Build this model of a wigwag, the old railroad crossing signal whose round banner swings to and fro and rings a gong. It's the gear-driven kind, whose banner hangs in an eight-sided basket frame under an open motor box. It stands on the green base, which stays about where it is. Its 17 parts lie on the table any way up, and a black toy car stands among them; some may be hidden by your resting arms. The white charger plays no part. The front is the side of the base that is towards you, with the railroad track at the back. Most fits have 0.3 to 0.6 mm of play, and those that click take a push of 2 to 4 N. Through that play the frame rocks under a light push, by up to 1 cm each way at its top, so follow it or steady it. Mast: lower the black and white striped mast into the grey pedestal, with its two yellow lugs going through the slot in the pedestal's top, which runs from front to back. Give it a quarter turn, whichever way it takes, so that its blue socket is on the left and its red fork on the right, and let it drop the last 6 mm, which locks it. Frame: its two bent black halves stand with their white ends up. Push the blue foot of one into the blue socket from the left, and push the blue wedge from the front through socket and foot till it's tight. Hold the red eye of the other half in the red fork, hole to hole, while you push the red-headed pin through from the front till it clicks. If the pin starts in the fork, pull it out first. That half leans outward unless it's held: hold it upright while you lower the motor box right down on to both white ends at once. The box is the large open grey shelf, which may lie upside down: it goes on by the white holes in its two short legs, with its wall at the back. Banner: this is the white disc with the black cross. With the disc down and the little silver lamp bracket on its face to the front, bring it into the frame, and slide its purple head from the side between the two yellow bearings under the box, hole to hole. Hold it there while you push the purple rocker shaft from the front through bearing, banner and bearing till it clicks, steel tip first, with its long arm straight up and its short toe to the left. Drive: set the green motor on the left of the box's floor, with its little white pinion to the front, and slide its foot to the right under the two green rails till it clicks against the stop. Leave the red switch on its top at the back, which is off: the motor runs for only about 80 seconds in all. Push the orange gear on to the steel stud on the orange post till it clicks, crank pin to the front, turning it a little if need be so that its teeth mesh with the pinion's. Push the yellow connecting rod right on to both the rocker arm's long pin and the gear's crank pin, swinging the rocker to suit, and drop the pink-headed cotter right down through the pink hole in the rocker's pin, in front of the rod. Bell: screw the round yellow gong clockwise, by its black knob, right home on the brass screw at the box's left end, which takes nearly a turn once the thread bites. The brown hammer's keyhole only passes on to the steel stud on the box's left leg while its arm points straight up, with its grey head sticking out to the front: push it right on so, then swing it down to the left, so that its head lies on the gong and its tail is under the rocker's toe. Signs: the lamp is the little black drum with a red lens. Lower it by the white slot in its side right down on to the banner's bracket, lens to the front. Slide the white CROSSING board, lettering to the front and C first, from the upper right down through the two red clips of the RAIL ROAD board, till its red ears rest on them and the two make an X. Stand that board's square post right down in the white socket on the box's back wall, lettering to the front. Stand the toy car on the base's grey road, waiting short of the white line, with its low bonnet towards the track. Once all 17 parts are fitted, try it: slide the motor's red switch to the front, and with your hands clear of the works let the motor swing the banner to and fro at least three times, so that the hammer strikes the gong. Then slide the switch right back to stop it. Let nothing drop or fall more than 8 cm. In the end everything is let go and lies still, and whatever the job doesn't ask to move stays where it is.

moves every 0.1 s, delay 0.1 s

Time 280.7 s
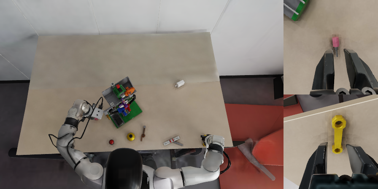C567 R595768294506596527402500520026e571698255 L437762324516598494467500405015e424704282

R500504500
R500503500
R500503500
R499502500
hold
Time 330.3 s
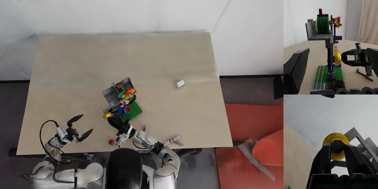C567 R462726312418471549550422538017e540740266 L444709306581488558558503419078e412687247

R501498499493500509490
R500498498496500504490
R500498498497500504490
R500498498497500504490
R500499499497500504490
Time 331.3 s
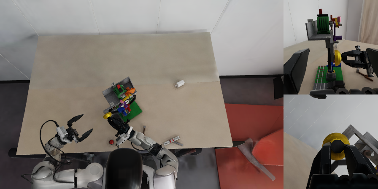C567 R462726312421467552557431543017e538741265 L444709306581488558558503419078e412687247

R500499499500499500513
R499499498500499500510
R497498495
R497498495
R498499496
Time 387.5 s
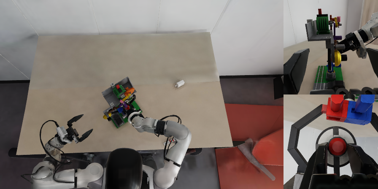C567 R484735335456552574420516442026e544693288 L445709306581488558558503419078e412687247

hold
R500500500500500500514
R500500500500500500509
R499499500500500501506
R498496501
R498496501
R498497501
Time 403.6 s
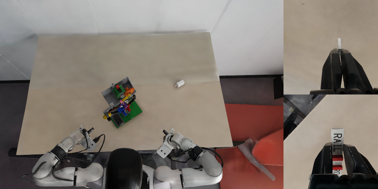C567 R537756292485597521423475559014e570690253 L431754300497597525423514438003e412687252

R495492506508487502490 L533489501500514491497
R494491507508486503490 L536487501500515490497
R496491506507488502490 L532488501500513491497
R496492506508488502490 L533487500500513491497
R495491506509486502490 L537486499500515491497
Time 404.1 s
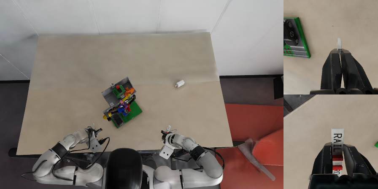C567 R534753294476593528414467538014e570689252 L446749300516596522414524455003e412688255

R495492505508488502490 L532487499500513492497
R495492505508488502490 L532486497500513492497
R494492506508487503490 L536484496500515491497
R495492506507488502490 L533485497500513491497
R495492505508487502490 L533485496499513491497
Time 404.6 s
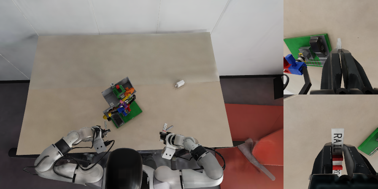C567 R532751295467589531410461518014e570688251 L459744298530594517410534472003e413688260

R493492504508486503490 L536484495500514490497
R495493505508488502490 L532484497500513491497e503508517
R495493505508488502490 L532483496500513491497e504509518
R494492505509486503490 L536480497501514490497
R495493505508488502490 L533479498502512491497
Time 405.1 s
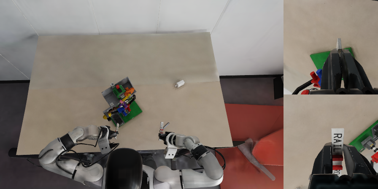C567 R529749296457584533410456493014e570688251 L475738295546589506412546492003e415691268

R495493505508487502490 L531481496501512492497
R493493504508486503490 L534480495500513491497
R494493504507488502490 L531482495500512491497
R494493504508487502490 L531481495500512491497
R494493504508487503490 L531480495501512491497
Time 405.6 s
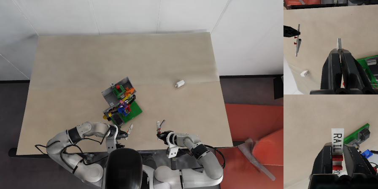C567 R526747297448580532415455474015e570688252 L487733293555583496417555506003e420693277

R495494504508488502490 L530481495501512491497
R496495504507489502490 L525483496500509492497
R496495504507490502490 L521485496500508493497
R497495504506492502490 L519485497500507494497
R497496503505494502490 L515487498501505495497
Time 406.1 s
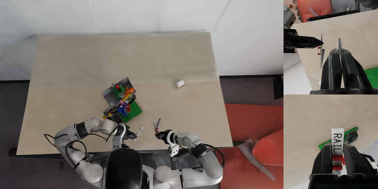C567 R524746298441575529422456456015e570688252 L498728290561578486424563518003e425694284

R498496503504495502490 L513488498501504495497
R498497503504496501490 L512489498501504495497
R498497503503497501490 L509490499501503496497
R496496503506492502490 L506491500501502497497
R494495503508486504490 L503492500
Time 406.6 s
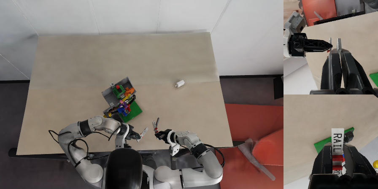C567 R523745298437573527428456447015e570689253 L502726289563575483428566521003e428694286

R494495504511482504490 L504493499
R494495504512481504490 L504493499
R496496503509487502490 L503493499
R499497503505494501490 L502494499
R500498503 L502497499
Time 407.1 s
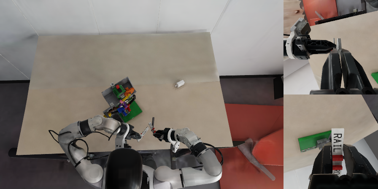C567 R520744298429567520443461428015e570690254 L502725289564575483429566522003e428694286

R500498503 L501498500
R500498502
R500498502
R500498502
R500499502
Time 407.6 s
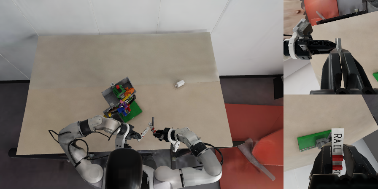C567 R520744299428566521443461427015e570690254 L503724289565574483429567522003e429694287

R500499501
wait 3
L503505497
L507509495
L506509496
L504510496500500502497
L503510497
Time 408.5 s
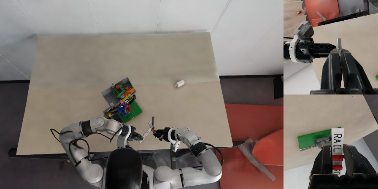C567 R520744299428566521443461427015e570690254 L505726288565574483430567522003e430695287

L504511496
L503509497
L503509497
L503509497
L503510497
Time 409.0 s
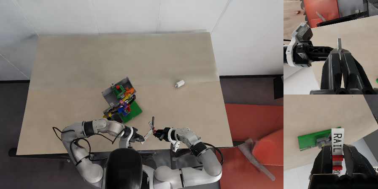C567 R520744299428566521443461427015e570690254 L507728286565574483429567522003e431696288

L503509498
L501507499
L500505499
L499504499
L499504499
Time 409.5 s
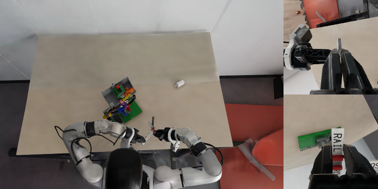C567 R520744299428566521443461427014e570690254 L508729286565574483429567522003e432696289

L499504499
L499504499
L499502500
hold
hold
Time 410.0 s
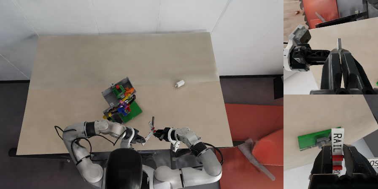C567 R520744299428566521443461427014e570690254 L508730285564575483429566522003e432697289

hold
hold
L500500500499500501497
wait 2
L501500501
L502500502
L502500502
L501501502
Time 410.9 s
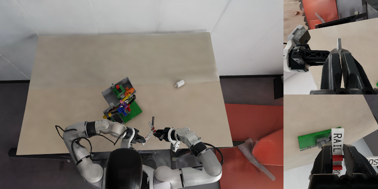C567 R520744299428566521443461427014e570690254 L508731286564575482428566522003e432697289

hold
L501501502
L502501502
L502501503
L503502505
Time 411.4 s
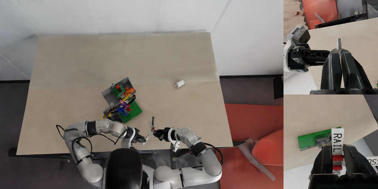C567 R520744299428566521443461427014e570690254 L508731286564575481428566521003e433697290

L504502506
L503502506
L504502506
L504503506
L504502506
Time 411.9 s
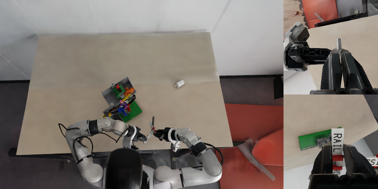C567 R521744299428567521443462427014e570690254 L510732288563575482428566522003e435698291

L504502506
L504503506
L504502506
L504502506
L504503506
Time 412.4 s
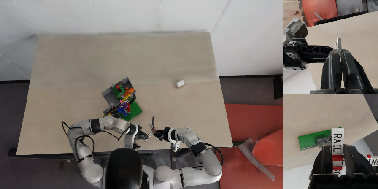C567 R521744299428566521443462427014e570690254 L511733290563575482428566522003e437698292

L504502505
L504502506
L504502506
L504502506
L504502506
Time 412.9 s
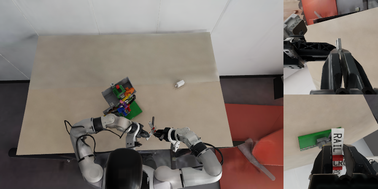C567 R521744299428566521443462427014e570690254 L513734292563575482428566522003e438699293

L505502506
L504502505
L503501504
L503501504
L503501504
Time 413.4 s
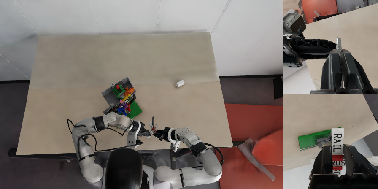C567 R521744299428566521443462427014e570690254 L514735294563575482428566522003e440700293

L503501504
L503501503
L503501503
L502501503
L502500503
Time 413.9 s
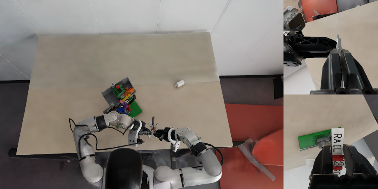C567 R521744299428566521443462427014e570690254 L515736296563575482428566522003e442700294

L502500503
L502500504
L501500503
L501500503
L501499502
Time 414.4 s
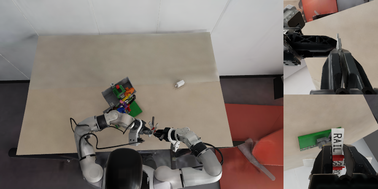C567 R521744299428566521443462427014e570690254 L516736296563575481428566522003e442700294

L501499502
hold
L500499502
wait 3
L500499501500500500514
L500499501500500500509
L500499500500500500505
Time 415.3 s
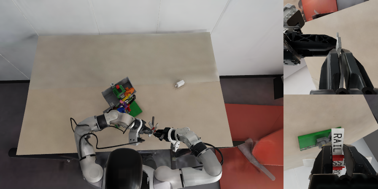C567 R520743299428566521443461427014e570690254 L516736297563575482428566522009e443700294

L501500498
L501500498
hold
hold
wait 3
L492491501499500499540
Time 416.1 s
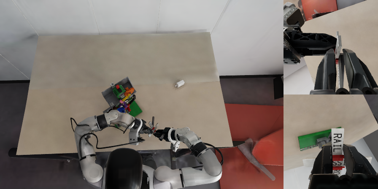C567 R521744299428566521443462427014e570690254 L516736297563575482428566522012e442700294

L485482503499500499540
L480476501496498497540
L480476499494496495535
L481478496490493492522
L483480493487492490509
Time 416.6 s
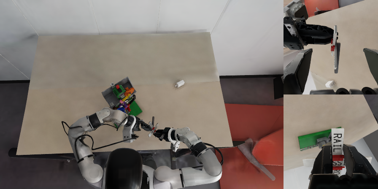C567 R521744299428566521443462427014e570690254 L508728299567572482429569514077e435697290

L484482493485490488500
L485482493484489487500
R495488502498502502490 L484482494484488487500
R489476504495504505490 L484481495484488486500
R484466505493507508490 L485482496485489487500
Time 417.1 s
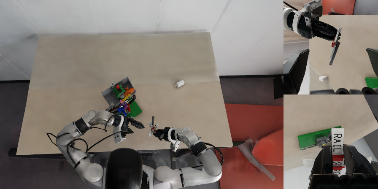C567 R520741300428566521443460428014e570690254 L500721297580557481440579488078e425697284

R483464505491508509490 L486482496486490487500
R486471504492506508490 L490486497489493490500
R485471505492506509490 L489487498490493491500
R484468506491508509490 L488487499489493491500
R483465507491508510490 L486488500489492491500
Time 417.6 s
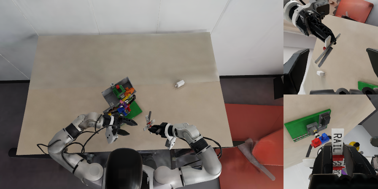C567 R512726303422558522442445440014e569688258 L494715297590542486456582464078e418696275

R482464507490508511490 L487487501489492490500
R481464508490509512490 L486487502488491490500
R482465508491508512490 L486488502488491491500
R482466509489509512490 L484488502488491490500
R481465510489509512490 L483489502487491490500
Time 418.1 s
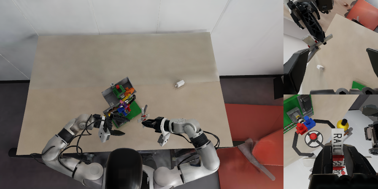C567 R505713306417550525445432452014e567687262 L488709298595530492470580448078e415694269

R483468510490508511490 L484490503488492491500
R483468512489509512490 L483489504488491491500
R482466513488510513490 L480489505487490490500
R484470511490509512490 L482492504488491491500
R484471513490510512490e495501510 L481491505488491490500
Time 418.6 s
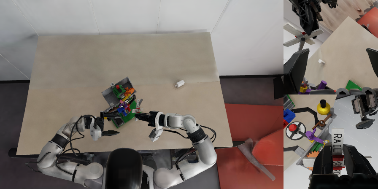C567 R496698310413539530453417471014e564685267 L480703300599516502490572432078e412691261

R482469515489511513490e493501512 L478490506487490490500
R484471511492508512490 L481492505489491492500
R485470513491509513490 L479492507488491491500
R482468515490510514490 L474491508486489489500
R486475511492508511490 L479494507489491492500
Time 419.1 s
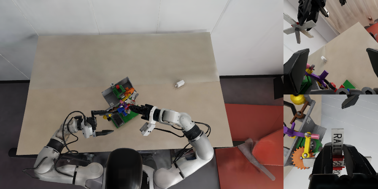C567 R489688315412530537463408488014e562685271 L473699302599506511506562422078e412689256

R487477513491509511490 L477494508488490491500
R485475515490510513490 L473494509486489490500
R482472519488512516490 L465492512483486488500
R483473521487513517490 L464492513483485488500
R483476521487514517490 L462494513483485488500
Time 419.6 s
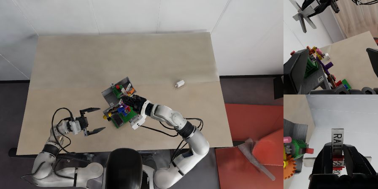C567 R481678323414519547483402509014e556683277 L461693306596494528528542414078e412686251

R484477522487514517490 L461495513483485488500
R485481522488514517490 L460496513483485487500
R487482523488514517490 L459497512482485488500
R489484523488514517490 L458498512483485488500
R489486522488514517490 L457501512482485488500
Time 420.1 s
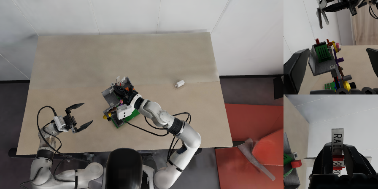C567 R473673331420511559508404528014e549681282 L448687311588486545547520414078e413684246

R490489522489514517490 L468513509483488492500
R490491522489514517490 L480517506487493496500
R491495522489514516490e475508512 L491513503493496499500
R492497522489514516490e474510512 L494507502497497500500
R496502520491514515490 L495505501497498500500
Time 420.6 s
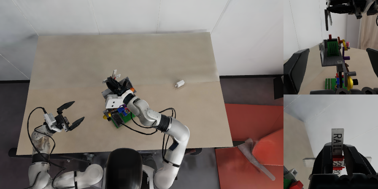C567 R466673339430506571535416542014e539683288 L440688313582486556557505418078e413686243

R499505517493512513490 L496505501497498500500
R499505512495509510490 L496503501e499506498
R500503508498506507490 L498501501e499507498
R501502504500504504490 L498505501
R501502502500502503490 L499509501497500501500
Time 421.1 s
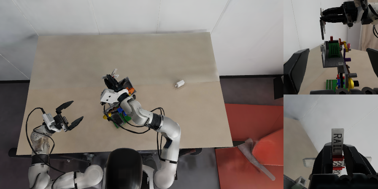C567 R464677345440505580553427544014e533688291 L439688314581486557558504419078e412688243

R499502500 L500503500
R498501500501501503490
R497501500502501503490
R497501500
R498497499
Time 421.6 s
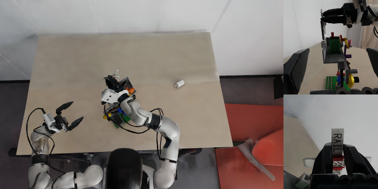C567 R465682347442506581556430544014e532691291 L438689314581487558559503419078e412688243

R499494498 Le499506498
R499494498 Le499506498
R499494499 L500503501
R500494500 L498505501497498500500
R500494500
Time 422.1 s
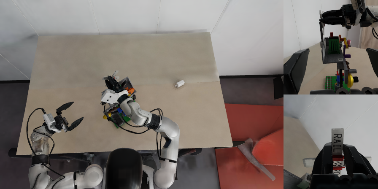C567 R464682346442505581556430544014e532691292 L438690314581488558558502419078e412689242

R499494499 L501497500
R500496499 L502498500
R499497499
R499497499
R500498500
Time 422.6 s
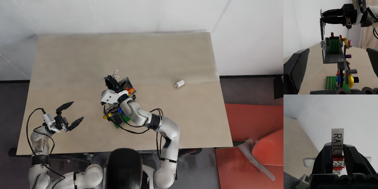C567 R464681346442503582556430543014e532691292 L439689314581488558559503419078e412689242

R500499500
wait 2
R499501499499500500490
R499502499
R499503499
R499503499
R499503499
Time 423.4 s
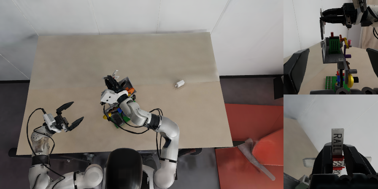C567 R464681346442503582556429543014e532691292 L439689314581488558559503419078e412690242

R500504499
R500504500
R500504500
R501503501
R501502501
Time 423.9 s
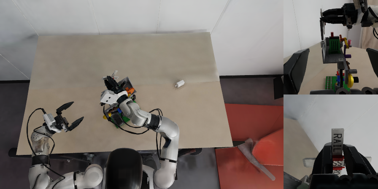C567 R464681346442503581556429543014e532691292 L439689314581488558559503419078e412690242

hold
hold
hold
R500501500
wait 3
R500501500
hold
R500502500
R500502499
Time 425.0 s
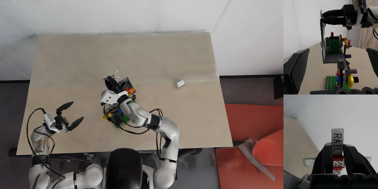C567 R464682346442504582557430543014e532692292 L439689314581488558559503419078e412690242

R499503499
R499503499
R500504500
R499506499
R499506499
